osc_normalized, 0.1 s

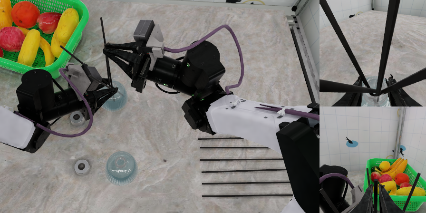R 363 41 243, 34 94 8, 94 -35 4, 7. L 378 54 75, 51 -84 -21, -85 -52 1, 29. Camera 4 -5 708, 45 -9 -89, -3 -100 9

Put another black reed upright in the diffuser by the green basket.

[0.000, 0.000, 0.000, -0.001, -0.002, -0.009, 0.72, 0.000, 0.000, 0.000, 0.000, 0.000, 0.000, 0.60]
